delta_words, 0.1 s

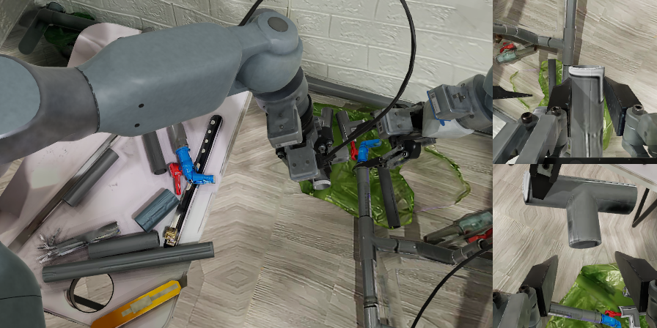R 192 831 383, -60 80 4, -18 -18 97, 53. L 125 829 331, 35 91 -22, -94 33 -10, 27. Camera 1196, 0 92 39, 100 0 0

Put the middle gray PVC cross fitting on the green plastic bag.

R left 4 up 2 away 1 tipaway 0 open 1 L right 9 up 1 away 2 tipaway 0 close 27
